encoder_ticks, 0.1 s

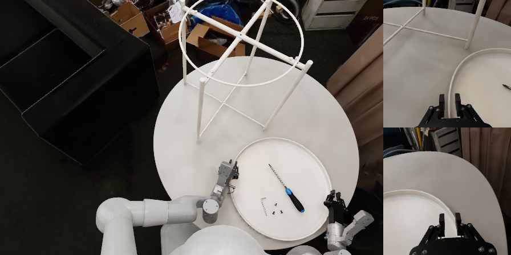R joints -61 10 35 -107 51 -13 10, 200 -554 81, 86 -43 -26, -48 -86 -18, 18. L joints -46 10 106 -92 -68 -16 55, 381 -163 56, 77 -53 -37, -49 -85 19, 18. Camera 128 49 1113, 39 -4 -92, -11 -99 0
1350,2167,2452,826,2634,1904,2157,18,1530,2166,3255,1002,1275,1867,2677,18

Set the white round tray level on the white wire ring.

1341,2153,2447,849,2637,1882,2184,18,1534,2169,3252,1002,1277,1870,2677,18
